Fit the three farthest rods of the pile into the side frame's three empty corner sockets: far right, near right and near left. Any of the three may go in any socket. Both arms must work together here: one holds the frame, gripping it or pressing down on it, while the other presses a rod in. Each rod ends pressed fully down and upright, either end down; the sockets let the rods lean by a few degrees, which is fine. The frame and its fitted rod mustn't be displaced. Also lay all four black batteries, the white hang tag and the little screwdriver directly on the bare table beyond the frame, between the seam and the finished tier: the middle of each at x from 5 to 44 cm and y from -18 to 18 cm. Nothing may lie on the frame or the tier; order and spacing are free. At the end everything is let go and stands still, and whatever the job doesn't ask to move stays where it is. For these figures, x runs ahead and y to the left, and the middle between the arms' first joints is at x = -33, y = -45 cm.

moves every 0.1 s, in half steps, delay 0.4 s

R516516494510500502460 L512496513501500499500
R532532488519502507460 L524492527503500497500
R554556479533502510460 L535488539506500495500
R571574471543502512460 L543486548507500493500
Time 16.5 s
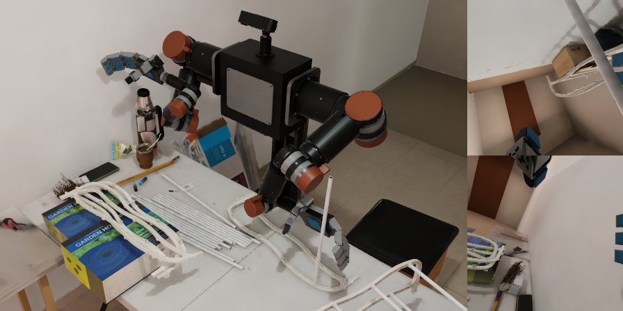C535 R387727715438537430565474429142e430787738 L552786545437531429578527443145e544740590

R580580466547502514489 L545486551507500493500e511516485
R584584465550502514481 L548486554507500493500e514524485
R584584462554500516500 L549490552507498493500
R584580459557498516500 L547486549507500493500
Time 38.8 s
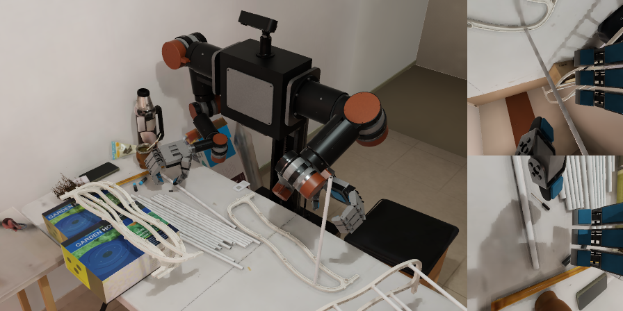C535 R427835685489599510599512488046e456797773 L574779569440543432580525446053e546746590

R492522500
R499514501e486502491
R500508500e484502491
R499504499
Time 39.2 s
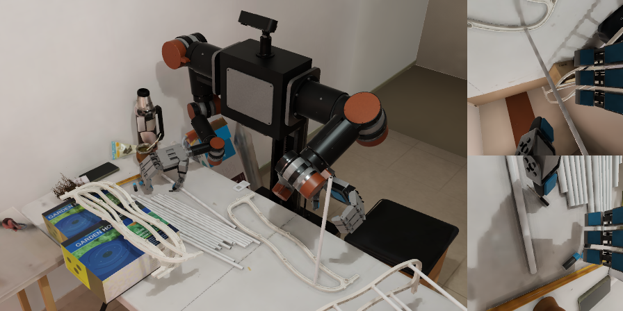C535 R424841684489599510599512488075e454797772 L574779569440543432580525446053e546746590

R492502500
R483500502
R479500503
R477502502
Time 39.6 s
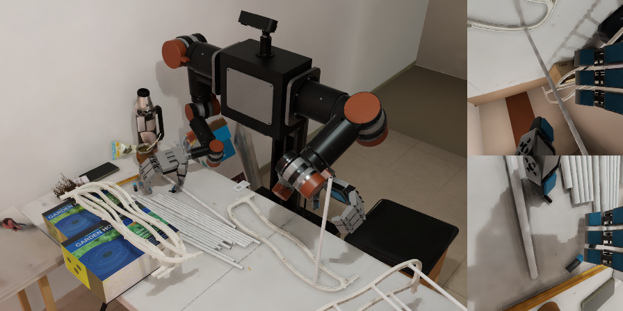C535 R423843684489599510599512488075e452797772 L574779569440543432580525446053e546746590

R477502502
R477500502
R479500503e475500499
R481500503e475500499
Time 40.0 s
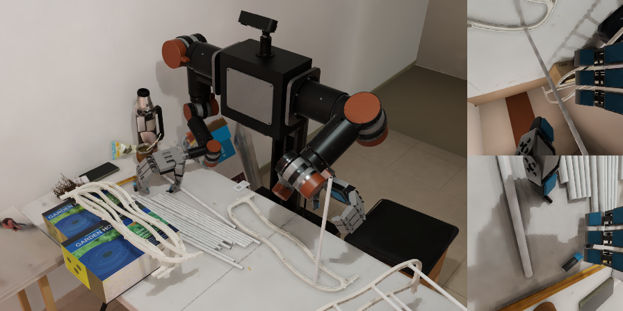C535 R419843684489599510599512488074e449798772 L574779569440543432580525446053e546746590

R492494500
R503488500
R514482498
R523478498
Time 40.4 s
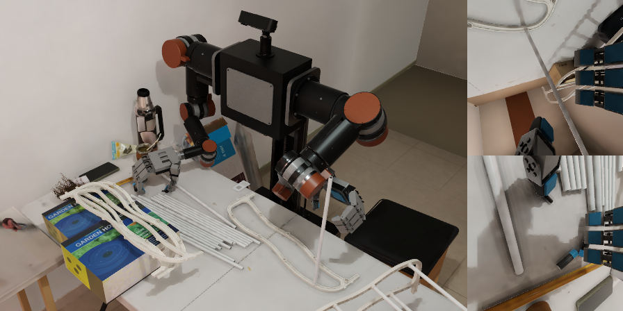C535 R415843685489599510599512488075e446798772 L574779569440543432580525446053e546746590

R523478498
R520480498
R511488501
R503498500
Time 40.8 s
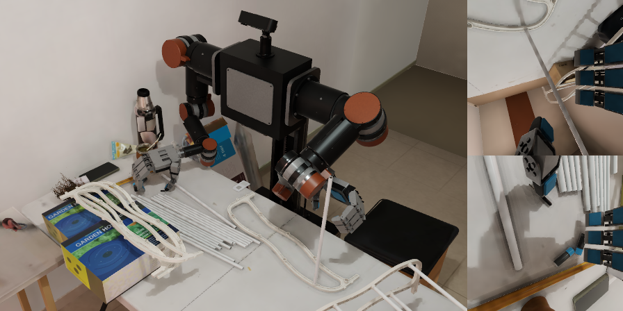C535 R418839685489599511599513488075e446798772 L574779569440543432580525446053e546746590

hold
hold
hold
R512512505499506496467
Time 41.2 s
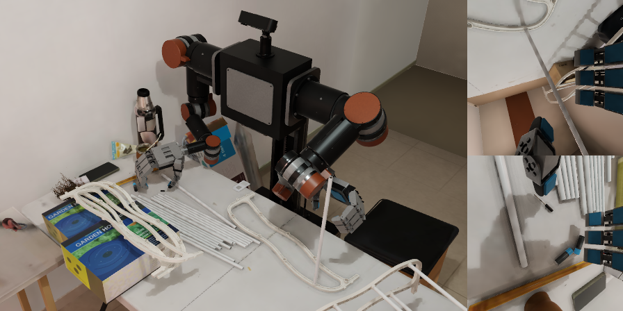C535 R420837685489599510599512488075e448798772 L574779569440543432580525446053e546746590

R525524513500512492467
R519528510502510493506
R511530503
R505520503
R501512501
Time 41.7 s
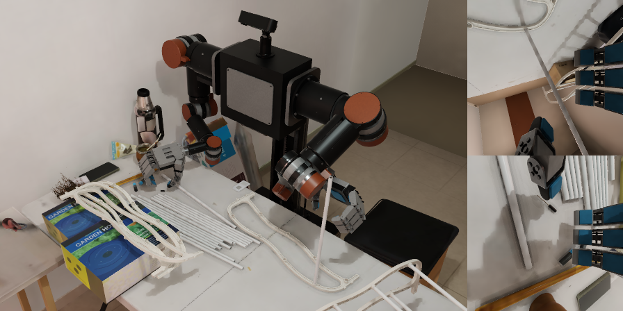C535 R423840686493599511598509483040e450798771 L574779569440543432580525446053e546746590

R500508500e488500489
R500504500e485500489
R499502499
R500504500
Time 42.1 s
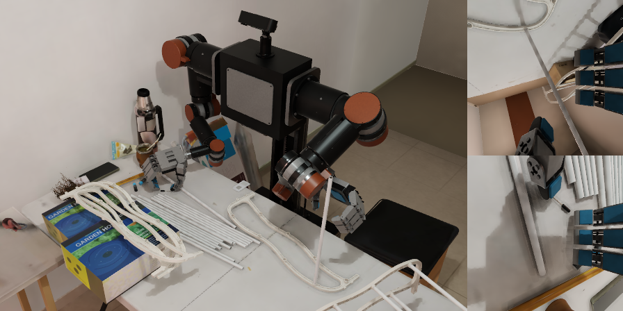C535 R424844687494599511598508482041e452797770 L574779569440543432580525446053e546746590

hold
hold
hold
hold
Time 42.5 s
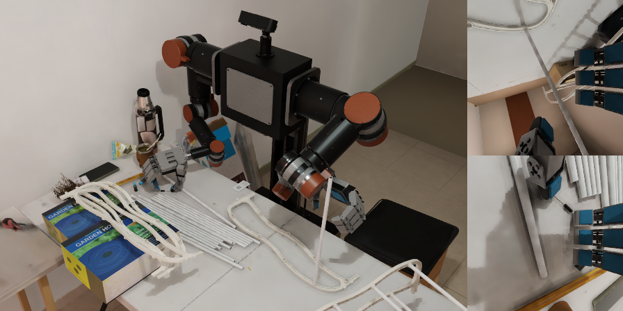C535 R424845686494599511598508482041e451797769 L574779569440543432580525446053e546746590

R500502500500500500490
R500502500500500500490
hold
R500502500
hold
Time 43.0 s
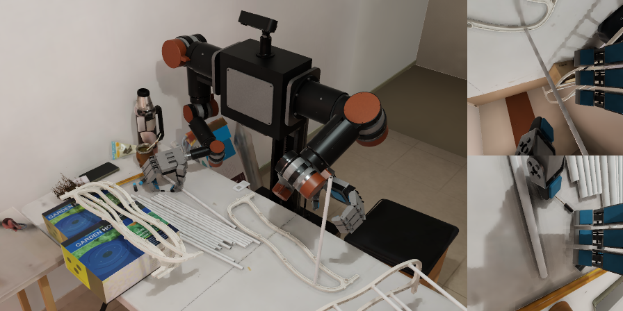C535 R424845686494599511598508482034e451797769 L574779569440543432580525446053e546746590

hold
hold
hold
R500498500
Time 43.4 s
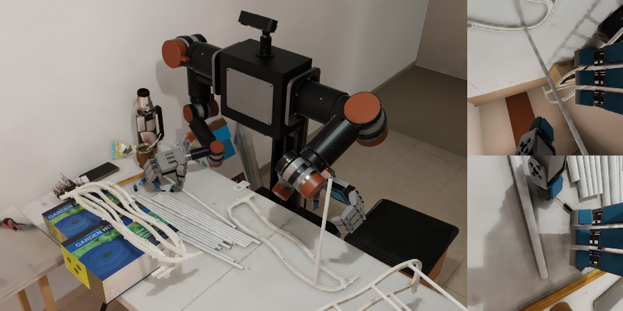C535 R424846686494599511598508482032e451797769 L574779569440543432580525446053e546746590

R500492500
R500484500
R500480500
R500490500
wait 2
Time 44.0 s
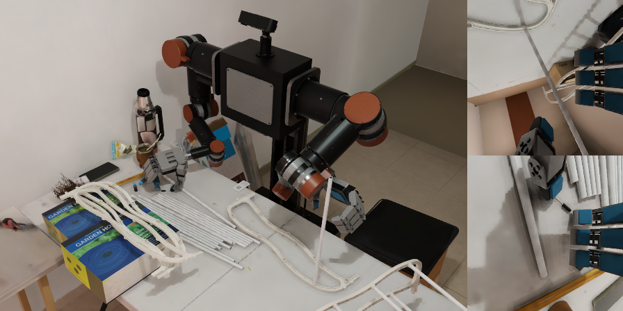C535 R424843686494599511598508482032e451797769 L574779569440543432580525446053e546746590

hold
R500500500500500500510
R500500500500500500511
R499500501500500500505
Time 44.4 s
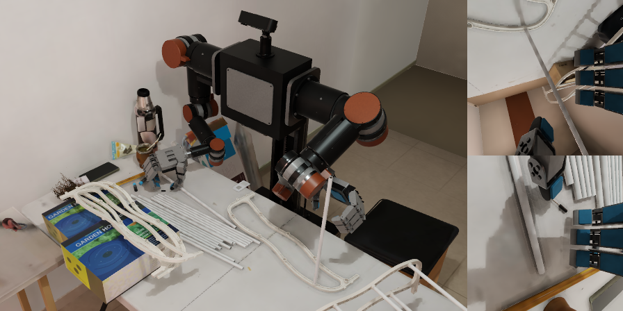C535 R424842686494599511598508482032e450797769 L574779569440543432580525446053e546746590

hold
hold
hold
hold
hold
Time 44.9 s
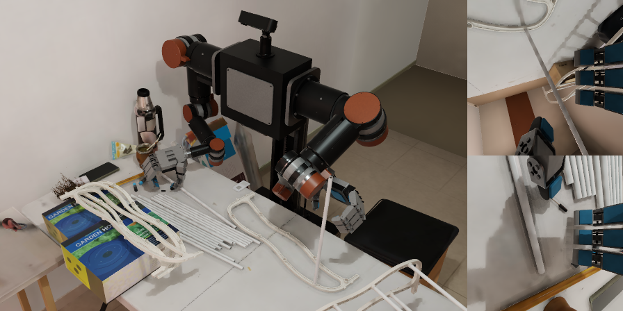C535 R424843686494599511598508482040e451797769 L574779569440543432580525446053e546746590

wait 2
R503506500
R507512502500498503500
R506510500
R500506500
R500504500
R500504500
R500504500e489500494
R500504500e488500492
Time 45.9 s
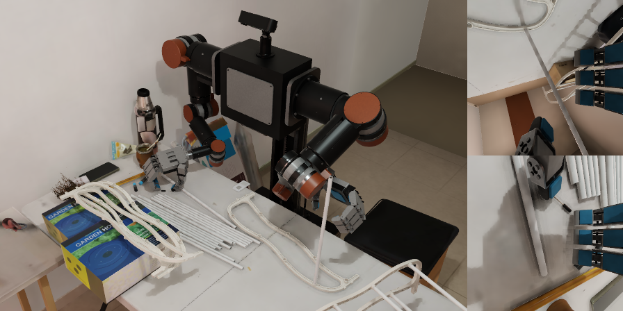C535 R425844687493599511598509483040e451797769 L574779569440543432580525446053e546746590

hold
hold
hold
hold
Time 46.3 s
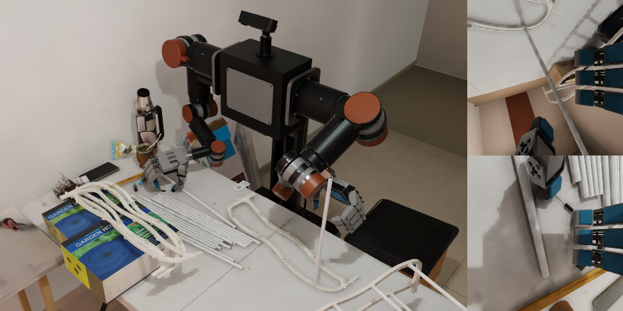C535 R425845687493599511598509483040e450797768 L574779569440543432580525446053e546746590

R500502500500500500489
R500504500500500500489
hold
hold
hold
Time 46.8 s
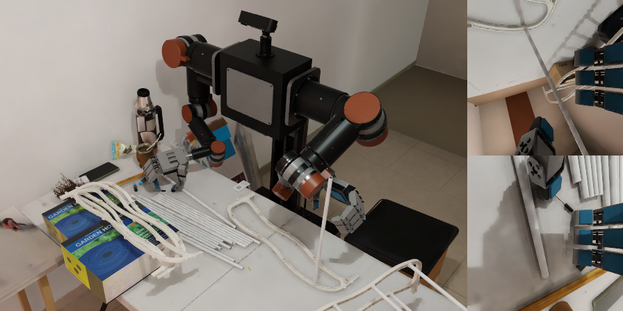C535 R425846687493599511598509483035e450797768 L574779569440543432580525446053e546746590

hold
hold
hold
R500498500
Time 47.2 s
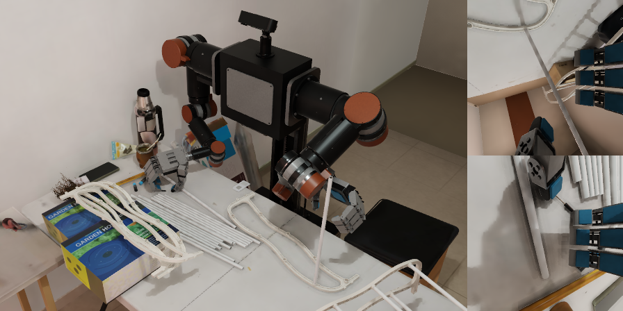C535 R424846687493599511598509483031e449797768 L574779569440543432580525446053e546746590

R500492500
R500486500
R500480500
R500488500
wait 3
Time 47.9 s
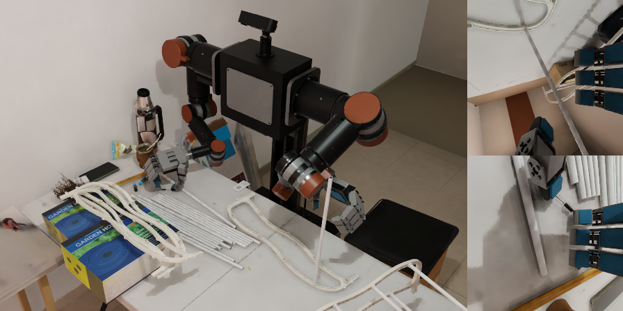C535 R425843687493599511598509483031e449797768 L574779569440543432580525446053e546746590

R509482498500492500500
R519466497499486499500
R546454494496464498500
R570444491496442498500
R587454492496440498500
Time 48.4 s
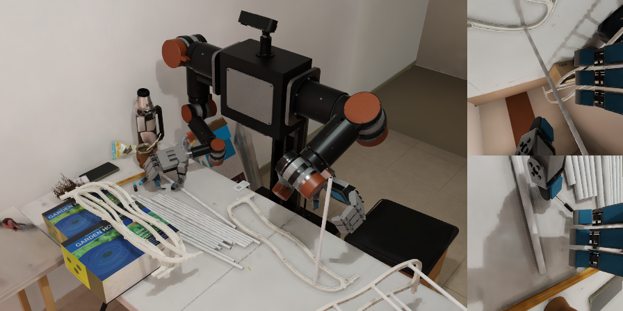C535 R425841686492599511599509486031e447798771 L574779569440543432580525446053e546746590

R600462489495444497500
R607490485497460500500
R609514481499478501500
R610526479497486500500
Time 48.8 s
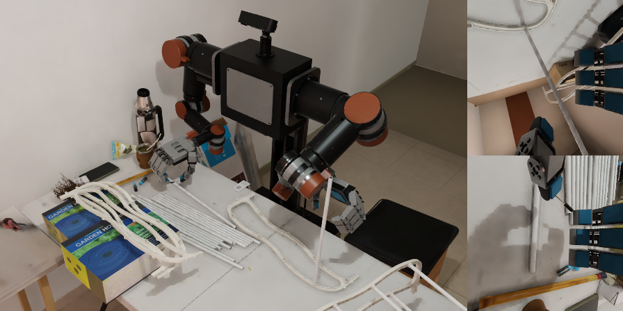C535 R440830684491599504597508523031e441798779 L574779569440543432580525446053e546746590

R607536479497492500500
R589538482
R570538486500496500500
R539538492
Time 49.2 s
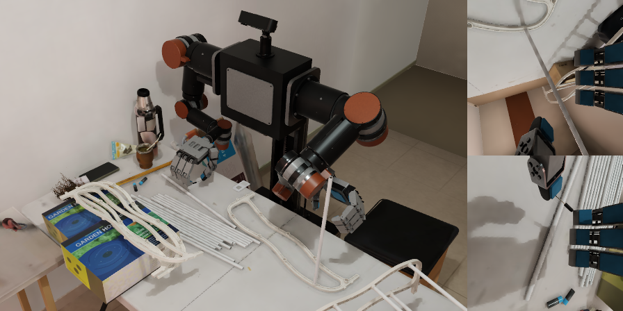C535 R464831680491600500590509543031e444797778 L574779569440543432580525446053e546746590

R510536499
R501526499
R500514500
R500506500
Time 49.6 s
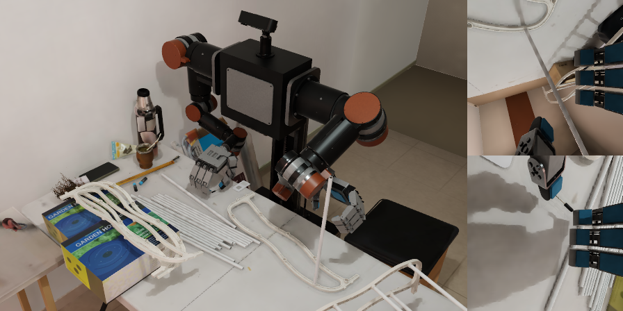C535 R479840677491600499589509545032e455797772 L574779569440543432580525446053e546746590

hold
hold
hold
R500500500500500500517
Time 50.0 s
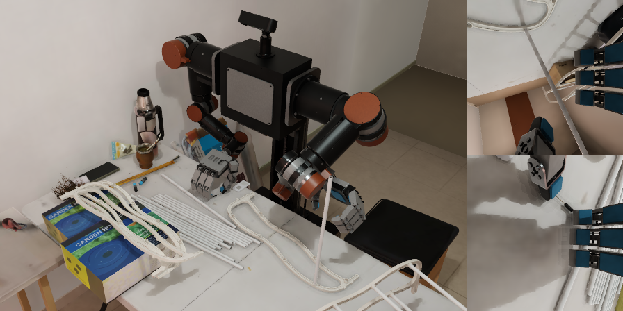C535 R479844677490600499589509545032e456797771 L574779569440543432580525446053e546746590

R500500500500500500517
R500500500500500500506
hold
hold
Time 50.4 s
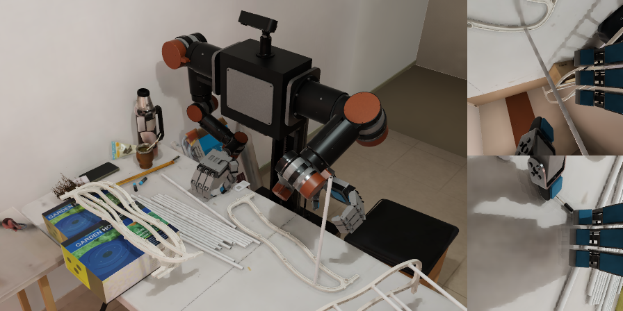C535 R479844677490600499589509545039e456797771 L574779569440543432580525446053e546746590

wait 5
R500482500 L500500500500500500490
R500464500 L500500500500500500490
R478456512503504500500
R455454524507508499500
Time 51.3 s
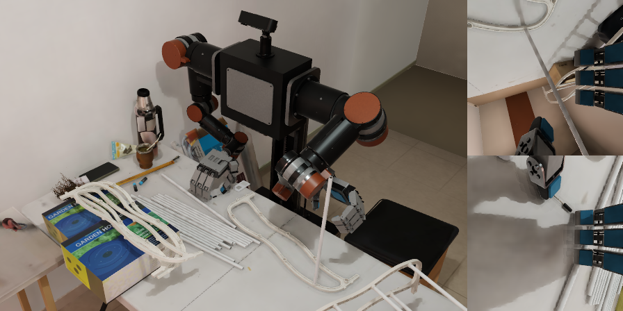C535 R479844677490600499589509545044e456797772 L574779569440543432580525446053e546746590

R431456537510512496500
R414458545513514496500
R408460547514516498500
R408458550514516498500
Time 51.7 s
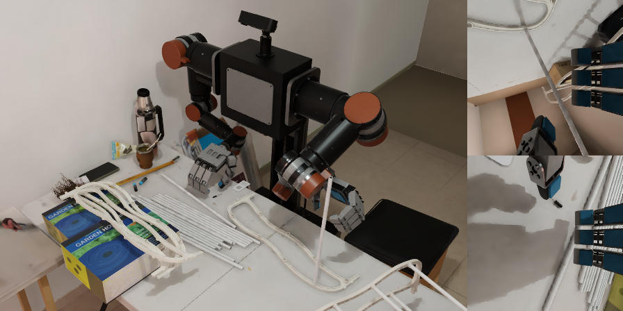C535 R474834680490599503590508543044e453797775 L574779569440543432580525446041e546746590

R408468550516522499500
R405480550520530501500
R409506549527544506500
R414530548532556512500
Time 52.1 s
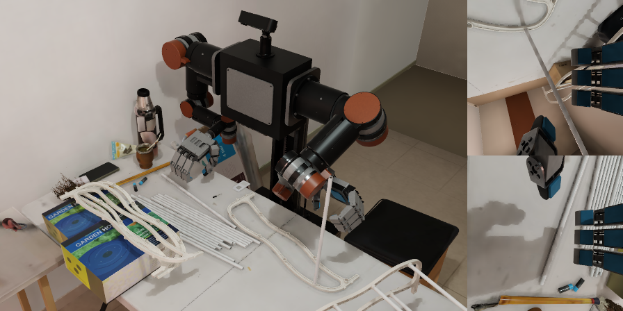C535 R454825690492599515594503533044e447797782 L574779569440543432580525446041e546746590

R428536540532554512500
R437538532529550512500
R453530523522536510500
R469520514514524506500
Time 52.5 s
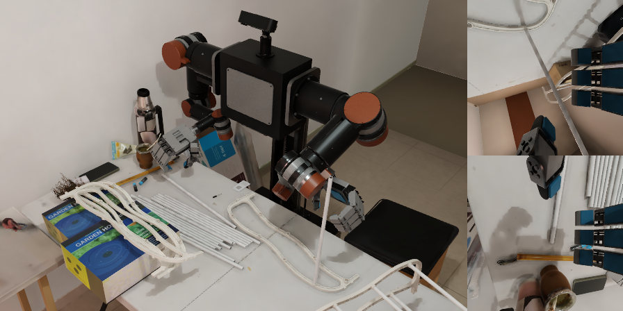C535 R431827703496591541600506495044e450797777 L574779569440543432580525446041e546746590

R485508508505514503500
hold
hold
hold
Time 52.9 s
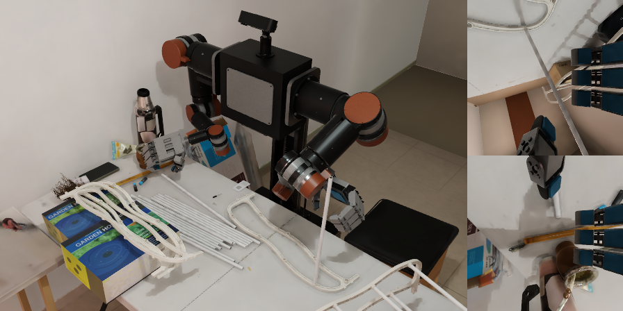C535 R422833708503584554595515472044e454797768 L574779569440543432580525446041e546746590

L501500501e500500500
L504496502496496501500e500500500
L507492502490490504500e500498500
L508488503487486506500e499498501
L511484506483484508500e499496501
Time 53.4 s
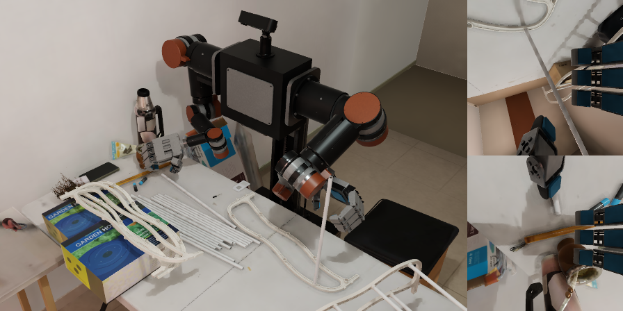C535 R422833708504584554595515471044e454797766 L574778569441543432580525446042e546746590

L514482509477480510500e499498501
L516482512474474513500e499496501
L517484519474470516500e499494501
L516486526471468518500e499496501
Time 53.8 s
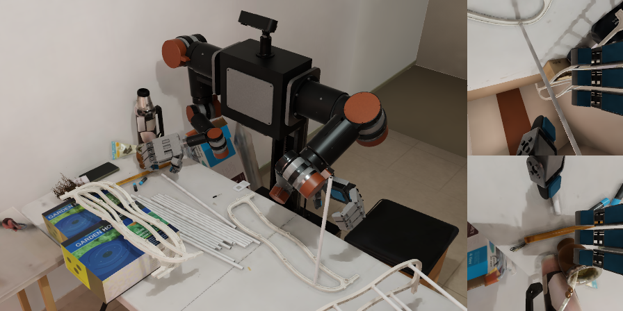C535 R422833708504584554595515471044e454797766 L576775570448531420585523453042e545746590

L515488532466466519500e499496501
L513494539466462522500e497496503
L507502547466458525500e497494503
L498508552465456526500e497494503
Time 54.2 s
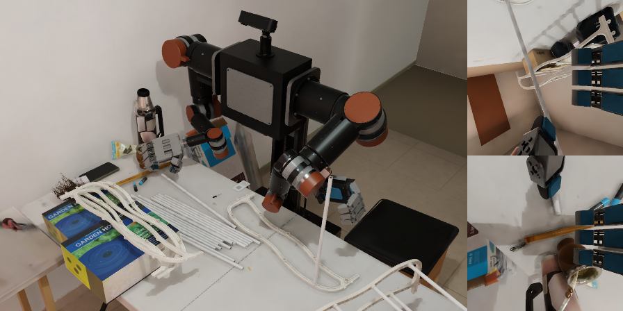C535 R422833708504584554595515471044e454797766 L580772574464509407591525467042e545745591

L490518555464456529500e497494503
L480526558466452533500e497494503
L467532559468452536500e497492500
L451536557470452538500e497494503
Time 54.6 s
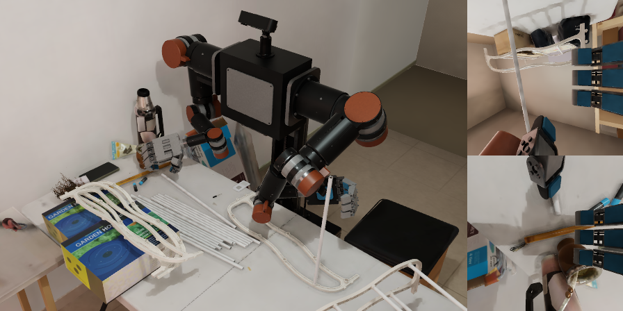C535 R422833708504584554595515471044e454797766 L581772585497478402593536489042e545744591

L436540554471450539500e497494503
L421540547472450544500e497494503
L409536539476452545500e497490503
L396528534480452547500e497492503
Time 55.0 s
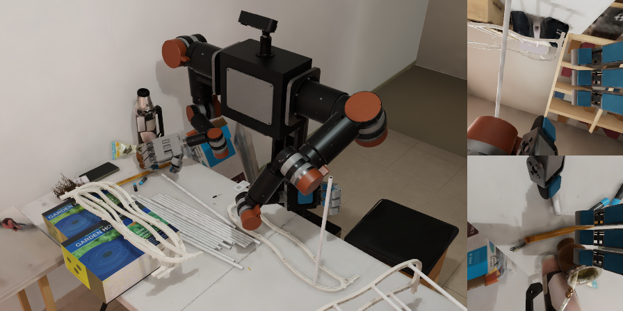C535 R422833708504584554595515471044e454797766 L572780599547459422576564512042e544742592

L386520529483454550500e497492503
L380506519486458550500e497492505
L378492510487462552500e497494503
L378476510491464553500e497494503
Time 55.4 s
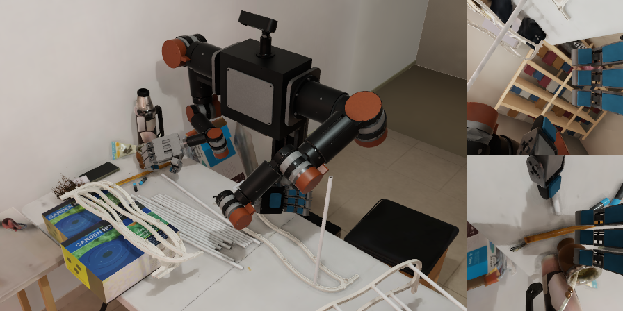C535 R422833708504584554595515471044e454797766 L553787608581469450546586522043e543741592

L382460506494470553500e499492501
L391448504496474552500e496490504
L399436507500478551500e497494503
L413428505500484548500e496492504
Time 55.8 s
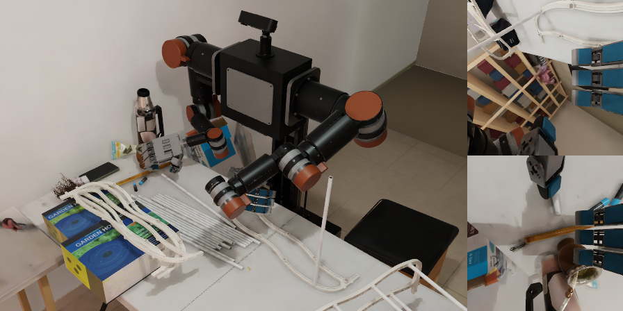C535 R422833708504584554595515471044e454797766 L522784611598509483494598520043e543739593

L426418510502486547500e497496503
L440416514502488547500e500498503
L454420514500492543500e499498501
L465424518502498538500e499494501
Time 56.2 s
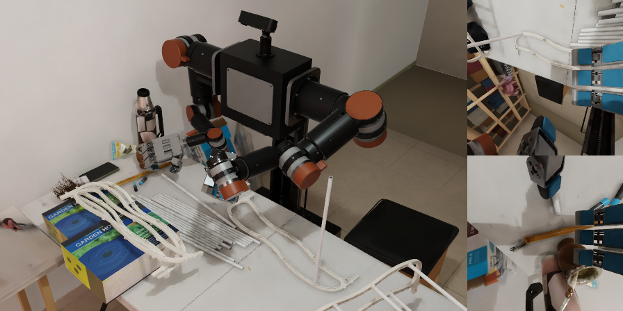C535 R422833708504584554595515471044e454797766 L501768613589546499454588516043e542738593

L475426520502500536500e499492501
L483432517503500530500e499496501
L491442516501500526500e499496501
L496452517500502521500e499498501
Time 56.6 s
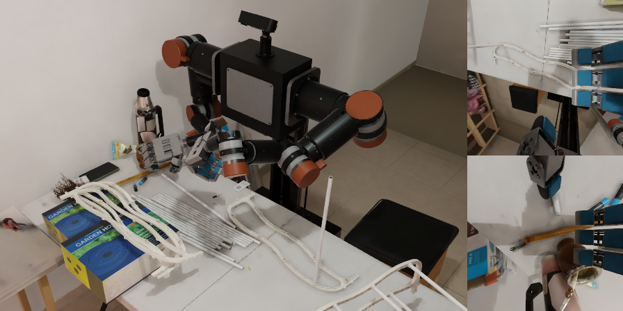C535 R422833708504584554595515471044e454797766 L491750617569572504428568515043e542737594

L499464514501502516500e499498501
L501474510501502513500e500500500
L501486507501502507500e500500500
L500496503e500500500
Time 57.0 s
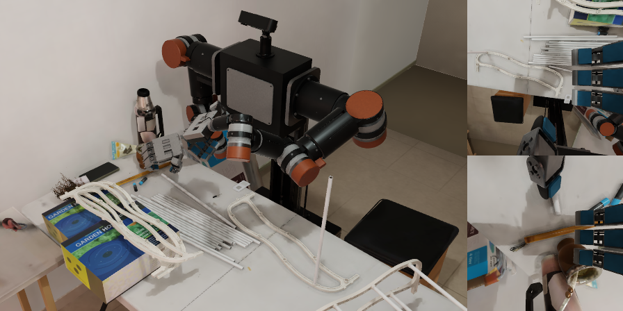C535 R422833708504584554595515471044e454797766 L490738620554584504417553516043e542736594

hold
hold
hold
hold
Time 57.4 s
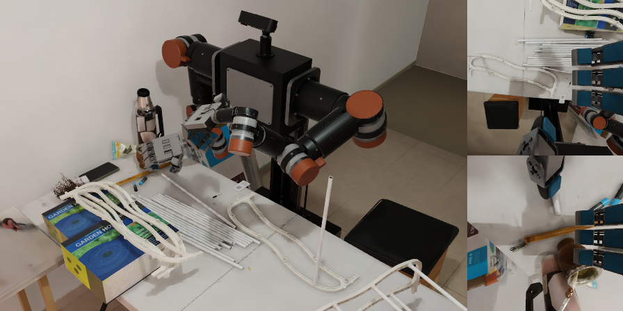C535 R422833708504584554595515471044e454797766 L490735621551586504415549517043e542736594

L497504500e500502500
L492510500499498501500e501508501
L483520502500496503500e503516503
L473530503500494503500e504522504
L467540502500492503500e505528506
L461550505501492504500e507536507
L457560506501490504500e509540510
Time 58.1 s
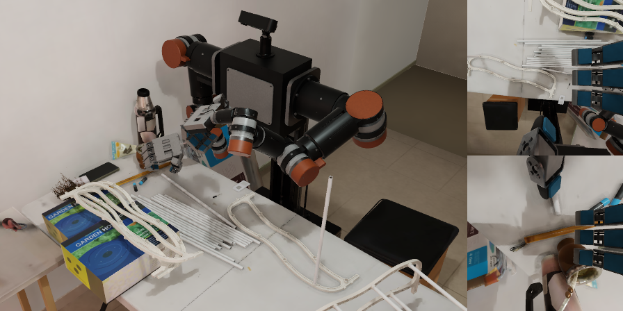C535 R422833708504584554595515471044e454797766 L487738621549587505414548515043e542738594

L453568507500490506500e511544512
L450578507498488507500e513548515
L451586509497486505500e516552518
L453592513497488505500e519552521
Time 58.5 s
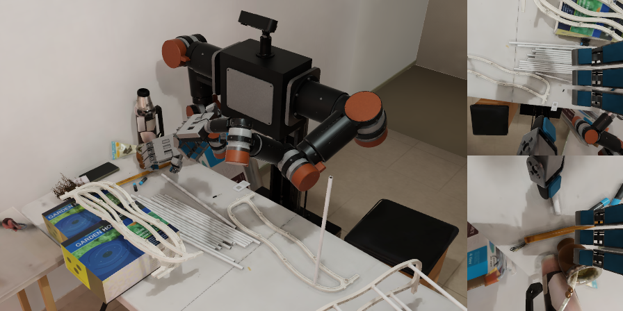C535 R422833708504584554595515471044e454797766 L477750622545589509411544508043e544747597

L455596516495486507500e523556523
L459602518495486507500e527558527
L463606522494486508500e529558533
L470606527493484507500e533558534
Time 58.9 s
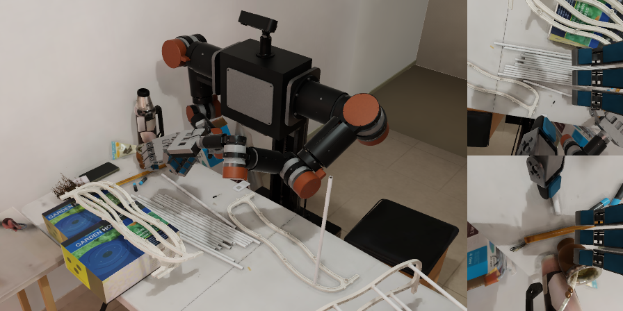C535 R422833708504584554595515471044e454797766 L466767624539591510408540499043e547757600

L478608530493486507500e536556537
L482606534491486508500e539554540
L491602541491486508500e541550543
L499596544490488509500e546548545
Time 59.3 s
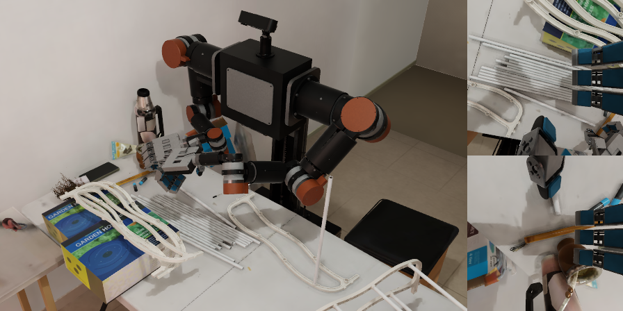C535 R422833708504584554595515471044e454797766 L457793629531595509407532483043e555771608

L507590547490486509500e548544548
L514582552491486508500e551540551
L521574554491488508500e549534552
L527564557491486508500e552530553
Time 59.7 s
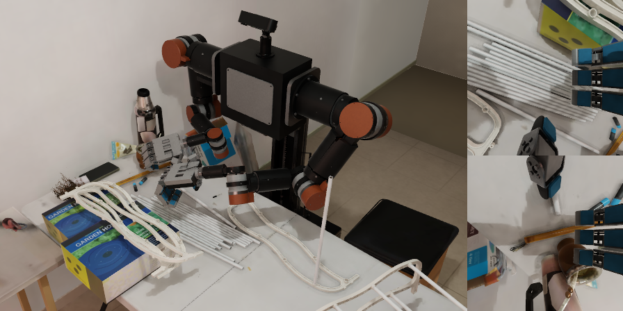C535 R422833708504584554595515471044e454797766 L454812636523597504407523472043e563781616

L532554560491486508500e552524553
L538542560491488508500e552520553
L542534559493486507500e551516551
L544524555493486507500e550510550
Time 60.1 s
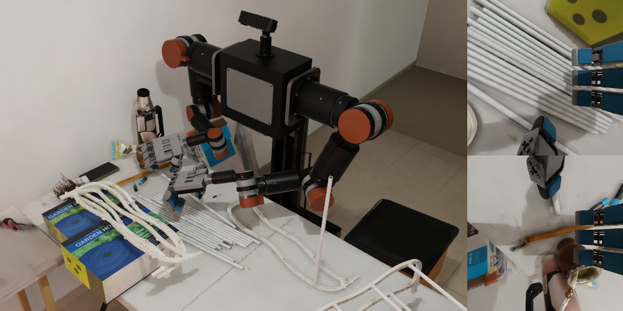C535 R422833708504584554595515471044e454797766 L458828646516599498410514460043e574788627

L546516558495488507500e548508545
L547508552495488507500e547504544
L546500545494486505500e544500544
L546496545497488505500e542498541
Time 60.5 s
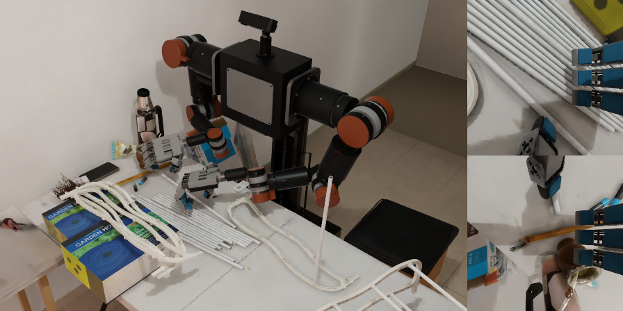C535 R422833708504584554595515471044e454797766 L468836660509599491415503448043e587792640

L546494542498488504500e539496535
L543492534497488503500e535494533
L538488530498490504500e531494529
L535488525498492504500e527494524
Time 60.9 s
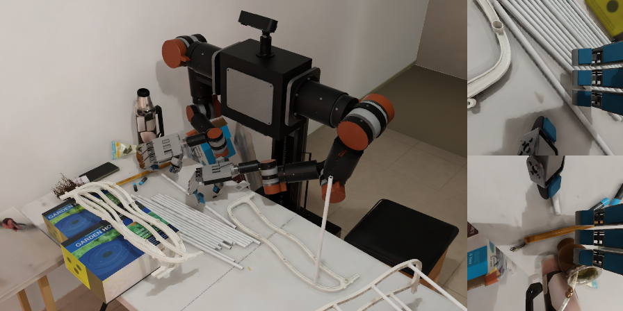C535 R422833708504584554595515471044e454797766 L476835668505599488420497441043e595792648

L530488522499494501500e523494520
L522490515500494500500e515494516
L516492512501496501500e511496512
L511496506e507498507
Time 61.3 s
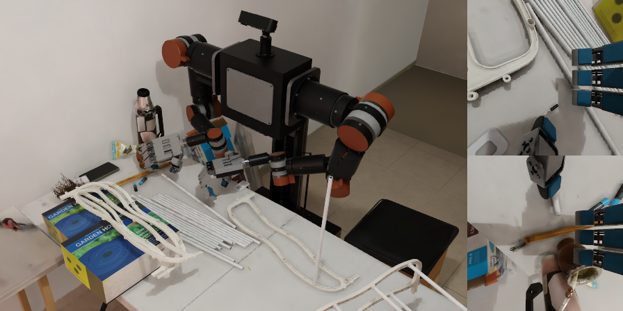C535 R422833708504584554595515471044e454797766 L486833675503599486425493434043e603791654

L504500502e501498504
hold
hold
hold
